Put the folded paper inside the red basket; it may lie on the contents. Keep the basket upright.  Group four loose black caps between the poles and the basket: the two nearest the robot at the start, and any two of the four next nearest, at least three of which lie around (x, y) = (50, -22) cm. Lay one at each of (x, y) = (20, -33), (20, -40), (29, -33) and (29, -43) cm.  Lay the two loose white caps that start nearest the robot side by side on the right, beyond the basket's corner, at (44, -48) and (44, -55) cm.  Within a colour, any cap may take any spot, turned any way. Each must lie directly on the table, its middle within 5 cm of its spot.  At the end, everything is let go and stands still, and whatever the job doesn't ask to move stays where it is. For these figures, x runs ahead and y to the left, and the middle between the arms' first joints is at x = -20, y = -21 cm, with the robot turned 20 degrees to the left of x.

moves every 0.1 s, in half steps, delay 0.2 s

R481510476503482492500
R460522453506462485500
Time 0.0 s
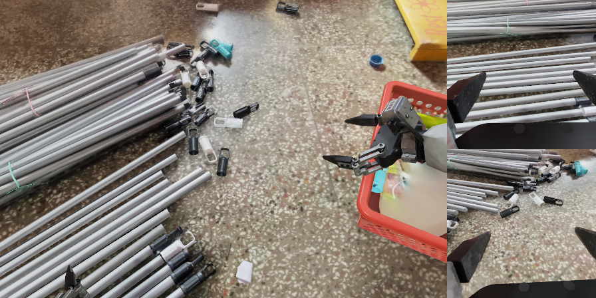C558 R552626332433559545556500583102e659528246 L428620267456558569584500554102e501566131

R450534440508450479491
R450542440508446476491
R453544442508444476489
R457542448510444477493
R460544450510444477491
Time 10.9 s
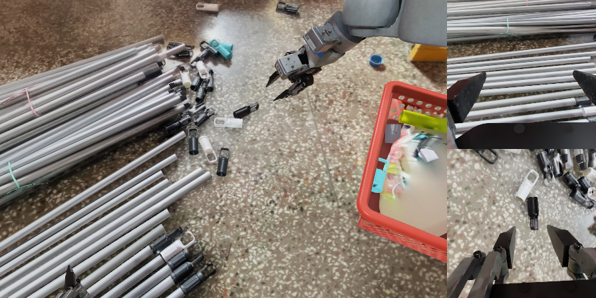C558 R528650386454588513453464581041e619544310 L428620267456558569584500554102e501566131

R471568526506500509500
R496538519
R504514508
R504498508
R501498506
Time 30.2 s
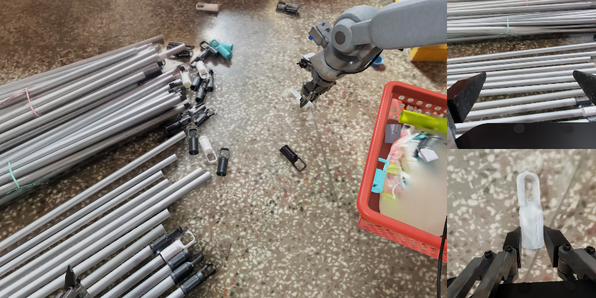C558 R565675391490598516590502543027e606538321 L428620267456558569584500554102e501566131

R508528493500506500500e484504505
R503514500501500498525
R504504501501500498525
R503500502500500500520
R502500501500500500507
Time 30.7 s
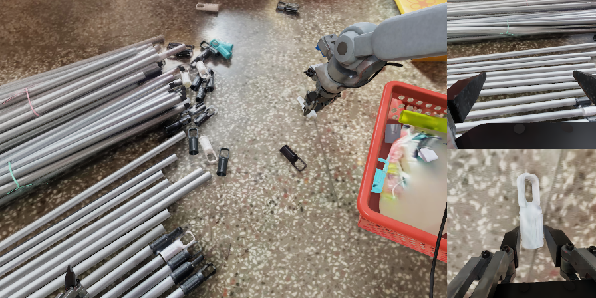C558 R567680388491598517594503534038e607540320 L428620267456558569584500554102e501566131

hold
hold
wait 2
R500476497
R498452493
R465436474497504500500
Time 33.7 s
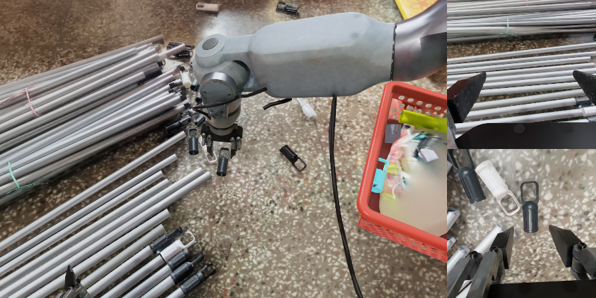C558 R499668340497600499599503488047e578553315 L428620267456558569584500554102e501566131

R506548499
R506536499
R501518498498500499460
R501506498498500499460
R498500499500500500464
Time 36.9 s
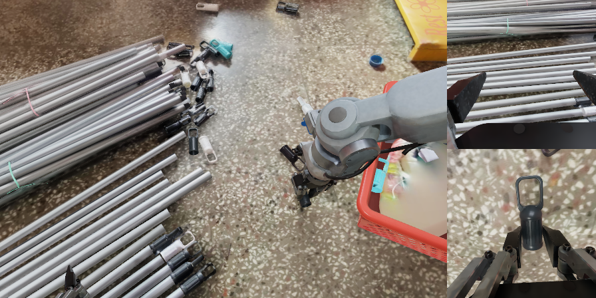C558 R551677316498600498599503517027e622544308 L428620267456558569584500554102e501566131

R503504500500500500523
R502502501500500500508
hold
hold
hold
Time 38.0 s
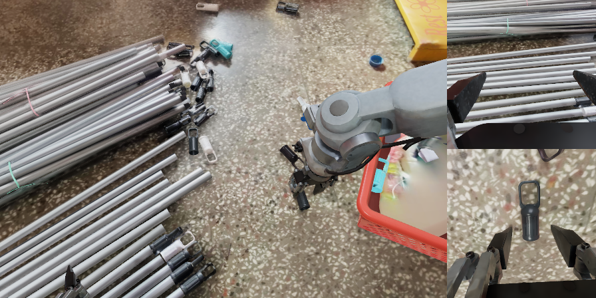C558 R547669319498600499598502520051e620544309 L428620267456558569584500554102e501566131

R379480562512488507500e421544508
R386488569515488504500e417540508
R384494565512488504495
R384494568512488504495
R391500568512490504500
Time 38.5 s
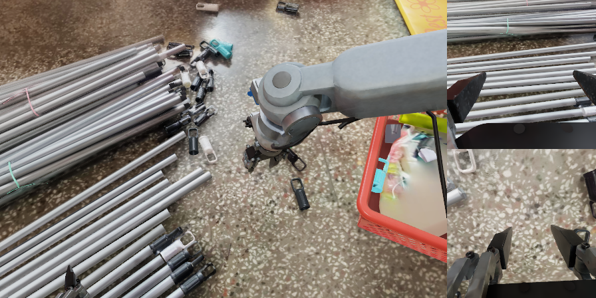C558 R521664333494600508595503530050e605550312 L428620267456558569584500554102e501566131

R393502562510490503500
R417506550507494500500
R439506542504496501500
R472506524
R494502511e487492508
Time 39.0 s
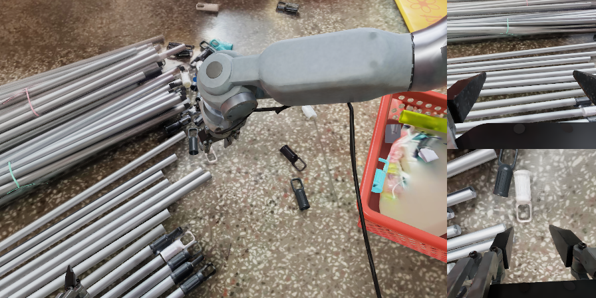C558 R496665347490598515592503539047e584554314 L428620267456558569584500554102e501566131

Re497492508
hold
hold
hold
hold
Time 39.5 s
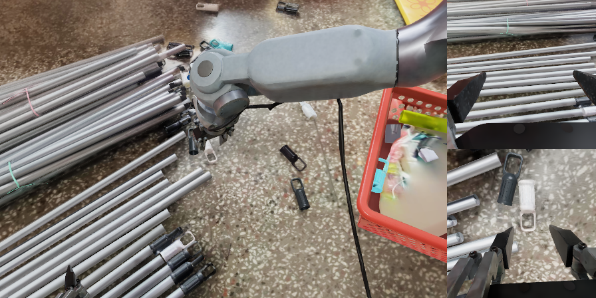C558 R494666349490598516592503539047e579553315 L428620267456558569584500554102e501566131

hold
R497524500
R496552502502502501500
R503566502
R508568503
R507550508
R505536506
R506520505500500497460e482494504
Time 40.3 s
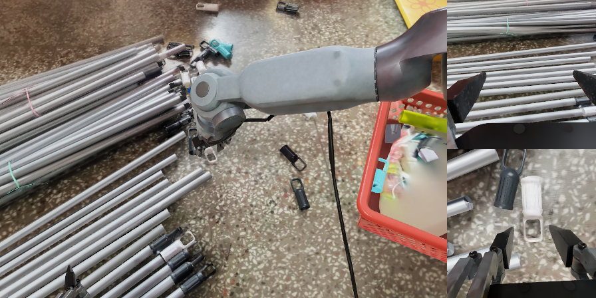C558 R492678350489598516592504539047e574556313 L428620267456558569584500554102e501566131

R504508501500500497460e490492507
R502500504501500498464
R502500501501500498475
R503502500501500498475
R501502498500500500475
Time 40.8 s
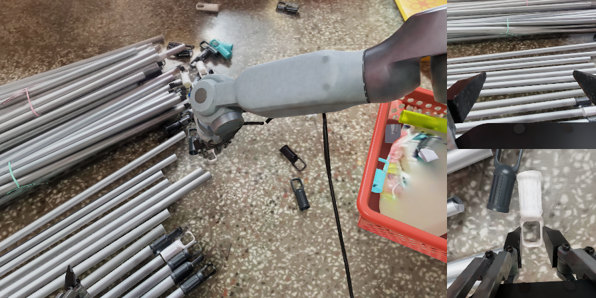C558 R493680350490598516592503538026e572555313 L428620267456558569584500554102e501566131

R501480498
R502458497
R499434494
R494424491
R490450493
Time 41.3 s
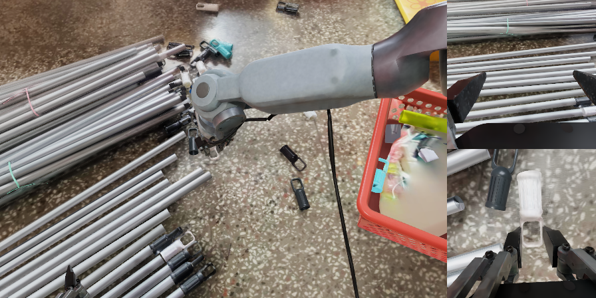C558 R494675350491598516593502538026e574554314 L428620267456558569584500554102e501566131

R491480496
R498498496
hold
hold
R531496516
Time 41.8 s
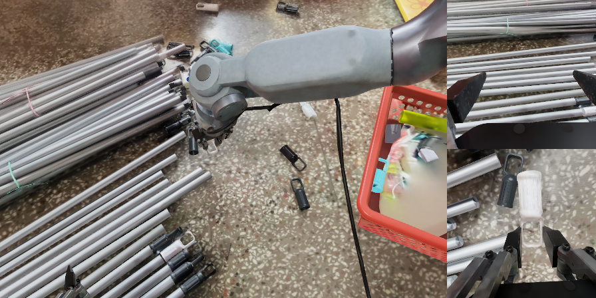C558 R493667349490598516592503538026e579552316 L428620267456558569584500554102e501566131

R560494533
R596494555
R608494559500502500490
R620496567
R620498567500504500490
R621502566
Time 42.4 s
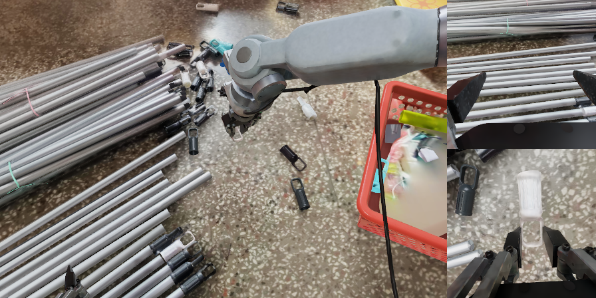C558 R513666360490598516593503538026e592547319 L428620267456558569584500554102e501566131

R622504567501504498490
R620518567
R616530565e526474505
R586552545e498492506
R559564534502504497490
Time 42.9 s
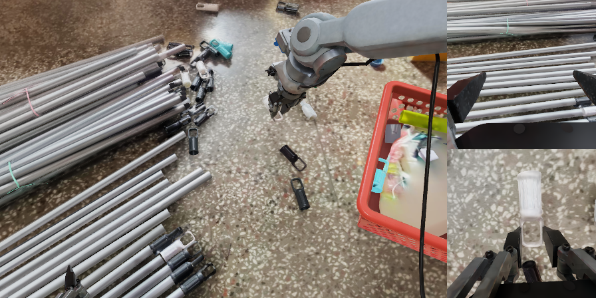C558 R540668376490598516593504536026e606540320 L428620267456558569584500554102e501566131

R520556513
R514544505
R508522503498500499527
R503508502498500499527
R502500504500500500524e494490508
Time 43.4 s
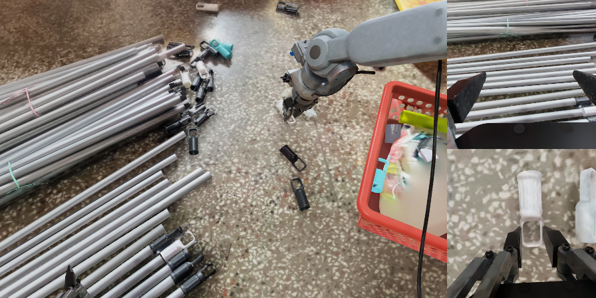C558 R550680382491598517594503534027e603541320 L428620267456558569584500554102e501566131

R499500502502500501508e496490509
hold
hold
hold
hold
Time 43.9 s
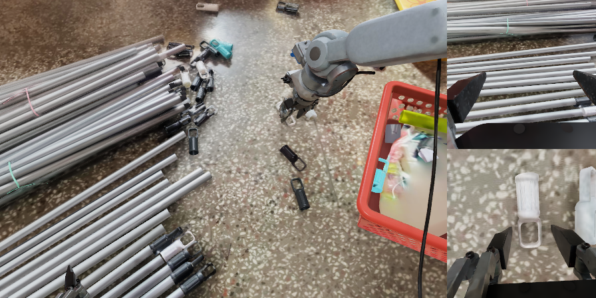C558 R551680382491598517594503534051e602541321 L428620267456558569584500554102e501566131

hold
hold
hold
hold
hold
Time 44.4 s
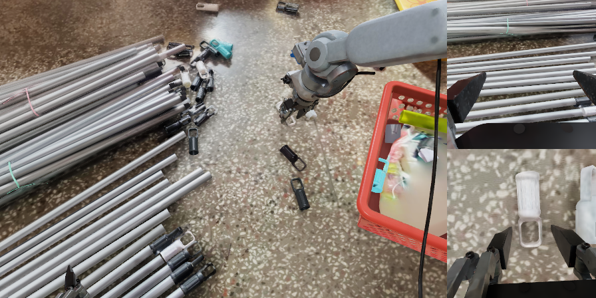C558 R551680382491598517594503534051e602540321 L428620267456558569584500554102e501566131

R498474499
R496448495
R453432482500504500500
R409430464500506500500
R366448452499508504500
R358468453500510503500
R356484449499512502500
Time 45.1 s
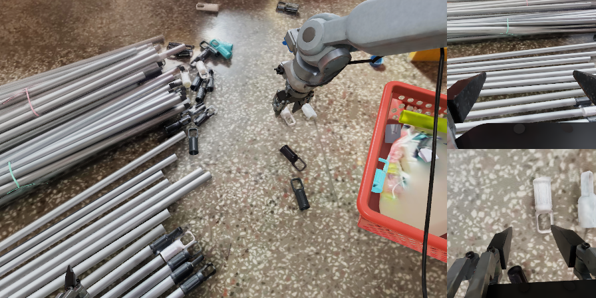C558 R541668378493598517596501529051e604537322 L428620267456558569584500554102e501566131

R358488453499514502500
R364492458502514501500
R366496459502514501500
R370500457500514500500
R374502461500514500500
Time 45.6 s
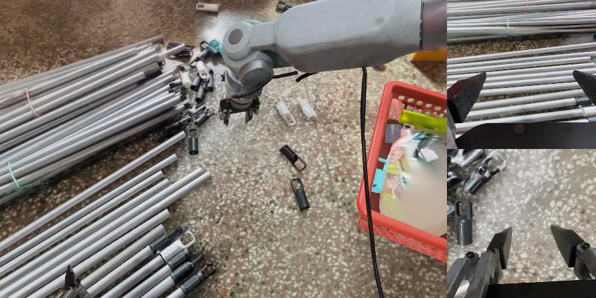C558 R503664364494598518598502517051e581545321 L428620267456558569584500554102e501566131

R402506471500512500500
R427508480498508499500e420518467
R471506496e460514477
R494504498
R510506503
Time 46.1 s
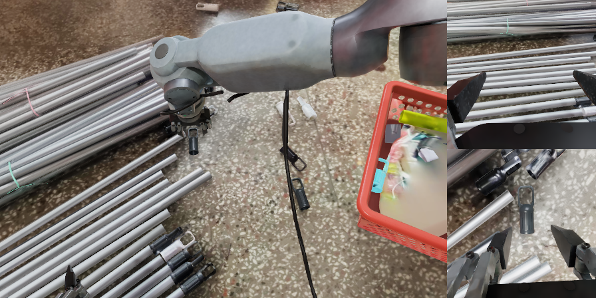C558 R480665357495598518599503510051e560550315 L428620267456558569584500554102e501566131

R506504499
R503502500
R501502498
hold
hold
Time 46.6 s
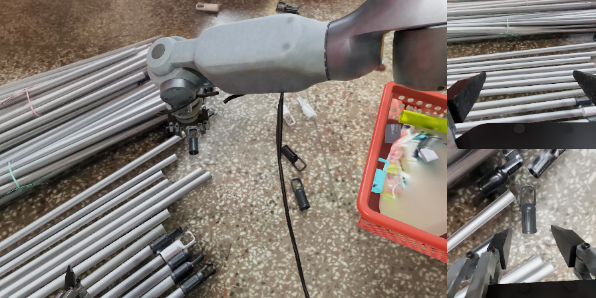C558 R480665357496598518600502509051e558551314 L428620267456558569584500554102e501566131

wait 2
R500526500
R501552498500502500500
R504566501
R507566508
R507548510
R509532512
R506514512503502500460
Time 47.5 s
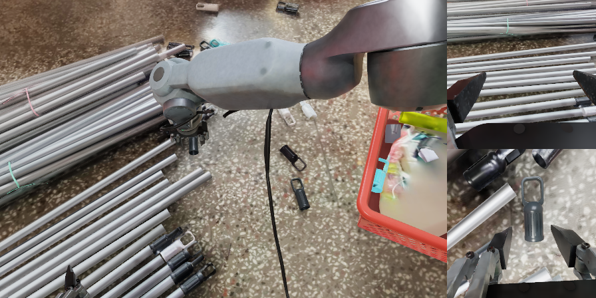C558 R479679356496598518600503509051e550553309 L428620267456558569584500554102e501566131

R502502507503502500460
R499498502500500500460
R500500500500500500474
R499500502500500500474
R499500502500500500474
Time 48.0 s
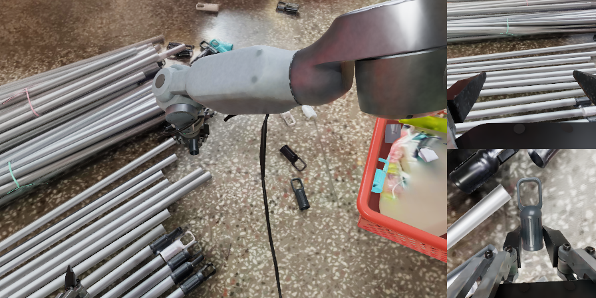C558 R480680358496598518600502508027e547553307 L428620267456558569584500554102e501566131

R498478499
R500456497
R495434496
R488426489
R487450490
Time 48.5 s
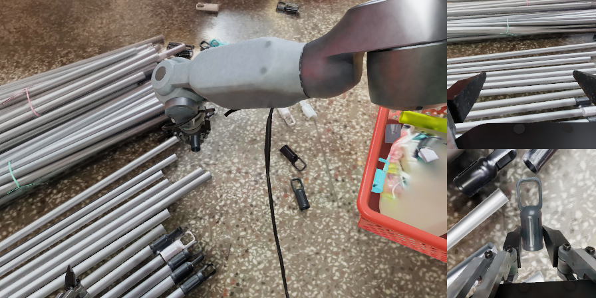C558 R482675358498598519600501507027e551553310 L428620267456558569584500554102e501566131

R486478495
R495498496
R500500500
hold
R524496481500498500490
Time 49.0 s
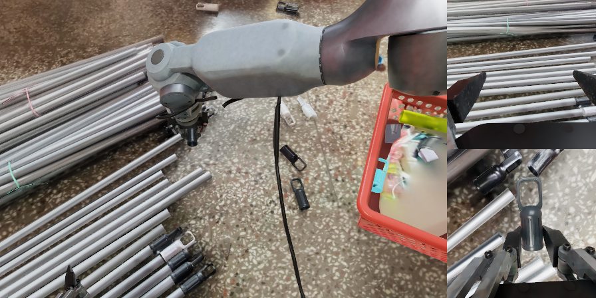C558 R480667357496598518600502508027e561552314 L428620267456558569584500554102e501566131

R546494462500496500490
R574496435499490502490
R581494416499486502490
R594496408500484500490
R590496403499482502490e619508484
R595498404497482500490e617504478
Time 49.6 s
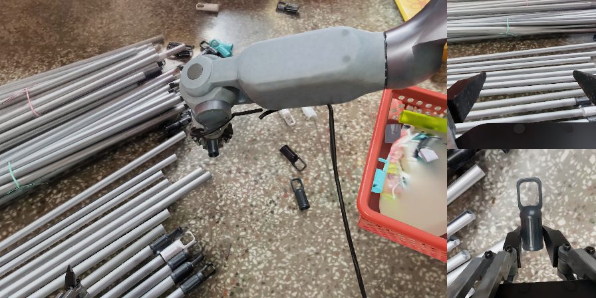C558 R496666346496598519599502513027e579553315 L428620267456558569584500554102e501566131

R595500404497484500490
R594502408499484502490
R595508406499484502490
R592522411497486500490
R585532416497488500490
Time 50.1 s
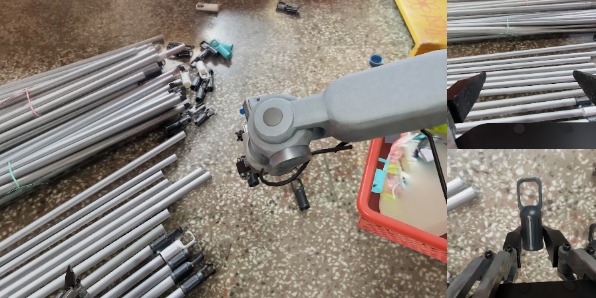C558 R521666325493598518596502526027e605551311 L428620267456558569584500554102e501566131

R559548442498490499490e540506470
R536560465498492499490e514522471
R512552487
R510540500
R502520501500500500526
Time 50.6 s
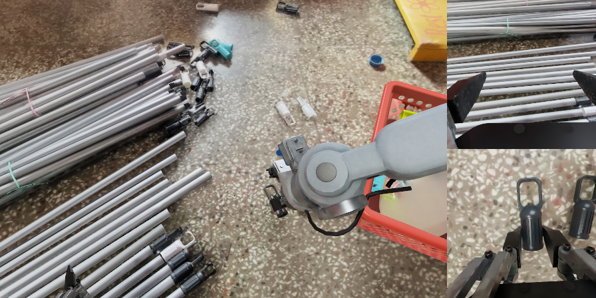C558 R535676311491598517594503535027e617550306 L428620267456558569584500554102e501566131

R502508501500500500526
R500502500500500500523
R500502500500500500508
hold
hold
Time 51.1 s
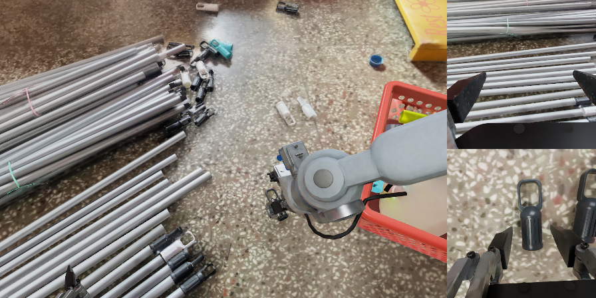C558 R536680311491598517594503535050e616552305 L428620267456558569584500554102e501566131

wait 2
R500474500
R499450502
R471432536498514506500
R445428566498528513500
R425442604498538519500
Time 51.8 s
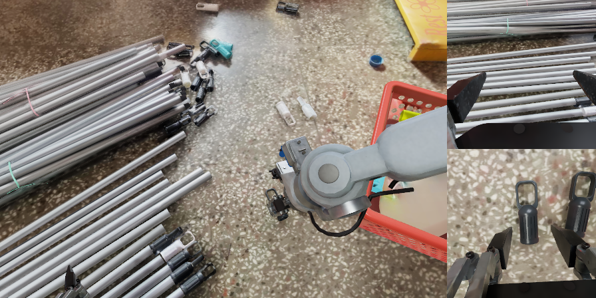C558 R536675311492598516594503533051e617550306 L428620267456558569584500554102e501566131

R421464616496544519500
R419480624496548519494e456536492
R421484626497550520494e448542486
R426492619494552521493
R426494622494554521495
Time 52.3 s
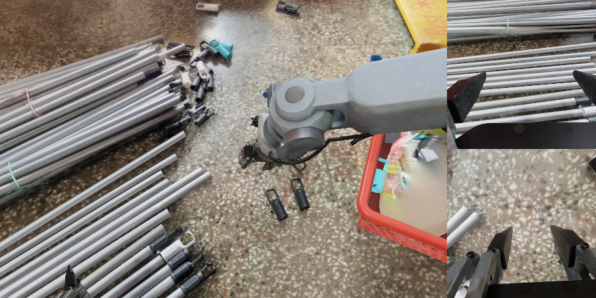C558 R516665334482597516598519498049e610552308 L428620267456558569584500554102e501566131

R424492625494552521495
R425494624494552521500
R429498622494548518500e397522498
R431500616495544516500e386514499
R446504592495534514500
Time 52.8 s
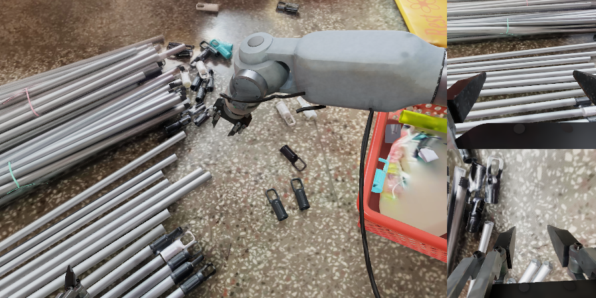C558 R495663363473594521583534456042e591560307 L428620267456558569584500554102e501566131

R462506574496524509500
R484504541498512503500
R495500516
hold
hold
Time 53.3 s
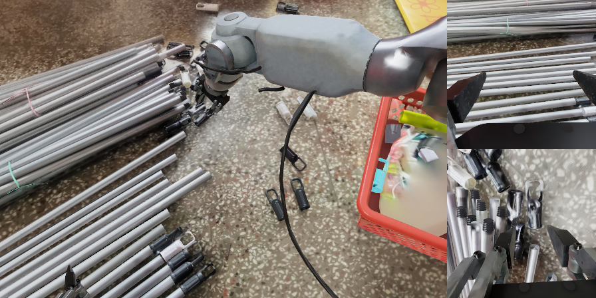C558 R483664380470592525569539439041e572560308 L428620267456558569584500554102e501566131

R497496500
R497496500
R497496500
hold
hold
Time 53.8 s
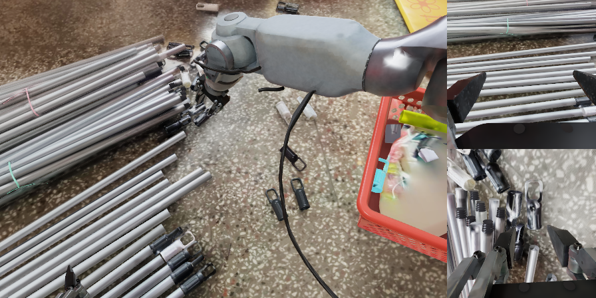C558 R483664380470592525568539438041e571560308 L428620267456558569584500554102e501566131

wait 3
R497522500
R494544501
R493556500
R496556505
R496544509
R498538509
R500528507
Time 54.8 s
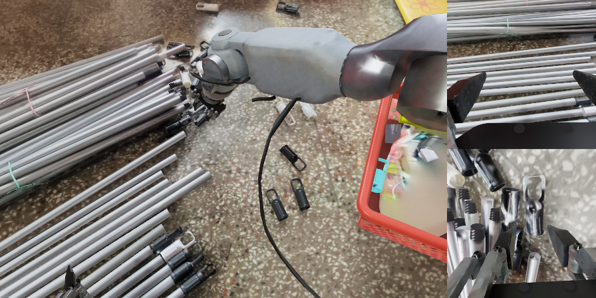C558 R480673381469592525568540438041e563559307 L428620267456558569584500554102e501566131

R502522504
R506516502501500498487
R506512499501500498487
R504508498500500500462
R501504498500500500469
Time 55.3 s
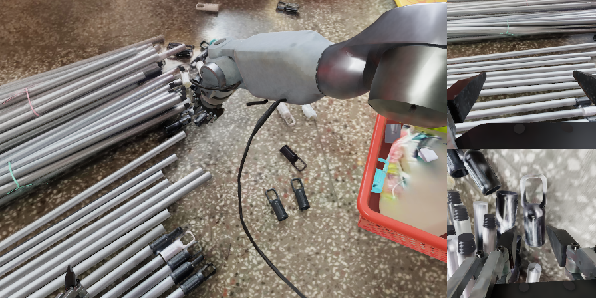C558 R480679382470592525568539438032e554557307 L428620267456558569584500554102e501566131

R501502498500500500472
R501502498500500500472
R500502497500500500472
R502480497
R505458494
R505436494
R500426487
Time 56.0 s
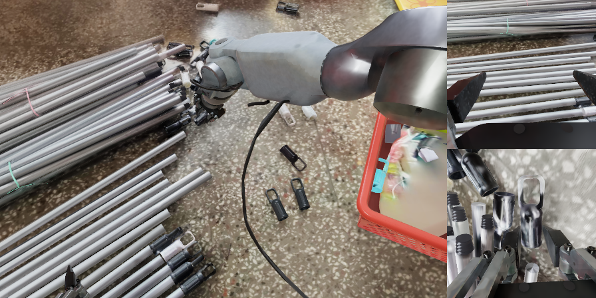C558 R481677382471592525568539437029e557558307 L428620267456558569584500554102e501566131

R494450491
R490480493
R495500494
hold
hold
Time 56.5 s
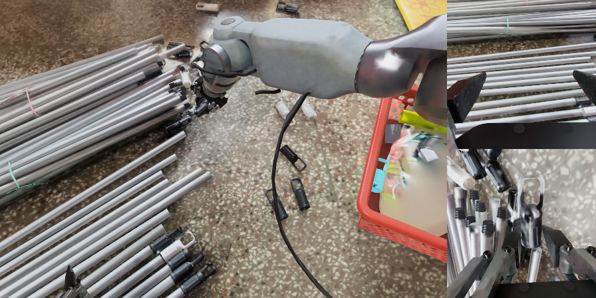C558 R482666381469592525568540438029e570560308 L428620267456558569584500554102e501566131

hold
R522498474498488496490
R544494451497478490490
R569494424496464485490
R574492405494452481490
R579494402494446478490
R578494403496444479490
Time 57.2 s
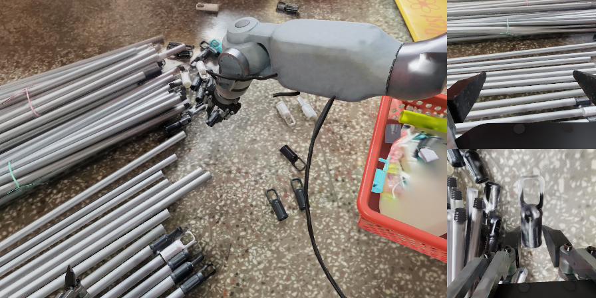C558 R493666369473595517581532451029e582561308 L428620267456558569584500554102e501566131

R579498404496444479490e567494490
R583504402494444478490e560494487
R575516404493448480490
R576526412494452481490
R554548435496464485490
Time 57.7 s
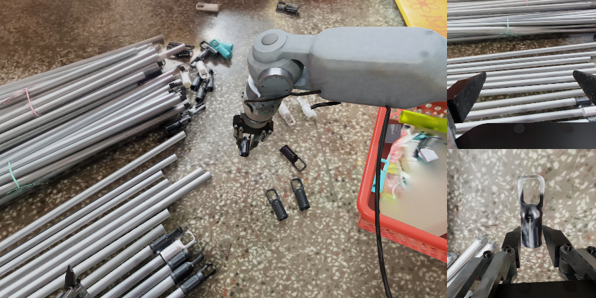C558 R516666345488599502599512494029e599558307 L428620267456558569584500554102e501566131

R534564461497476488490
R513556482496488495490
R506540495
R504518505501500498524e492492514
R500506500501500498524e495486516
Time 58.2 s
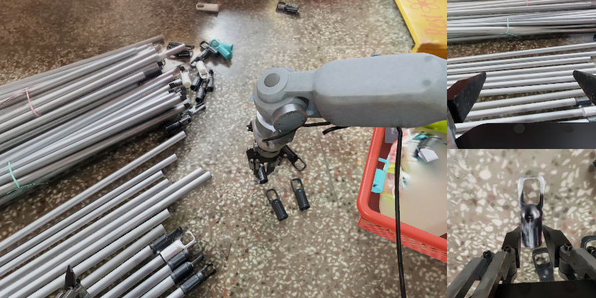C558 R526677333498600497598503517029e601559306 L428620267456558569584500554102e501566131

R499500504502500501521
R500500503502500501507
hold
hold
hold
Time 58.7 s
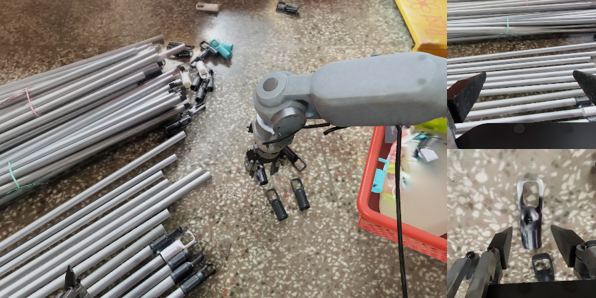C558 R526679333498600498599503517050e601557307 L428620267456558569584500554102e501566131

hold
R501476498
R502450497
R501412488515500504515
R502388477530500507515
R503378450542496511532
R504374438550496513524
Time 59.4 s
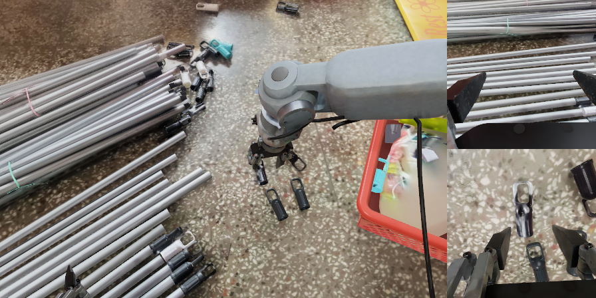C558 R529667334498600506599501516058e608554308 L428620267456558569584500554102e501566131

R509380422549494512531
R510386417544494511520
R510410427534496508513
R508434436522498507500
R505468464510498503500
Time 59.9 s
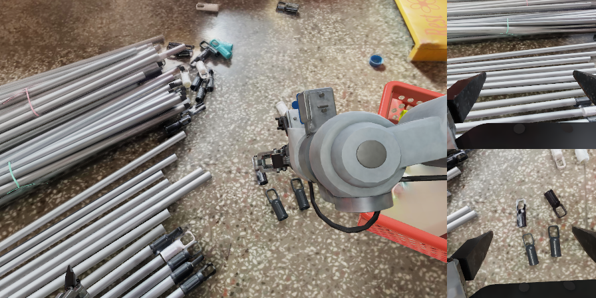C558 R532638325490587548598501517099e623548304 L428620267456558569584500554102e501566131

R499492482e504508488
Re503506492
hold
hold
hold
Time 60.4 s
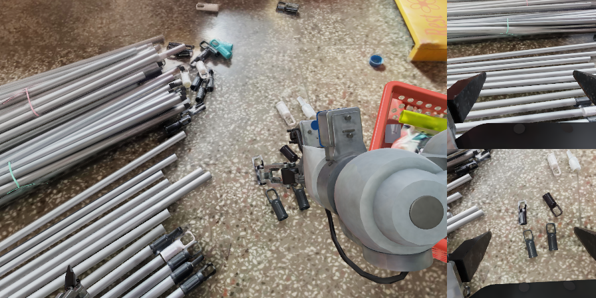C558 R533632319488583554598502519101e625549301 L428620267456558569584500554102e501566131

hold
hold
hold
hold
hold
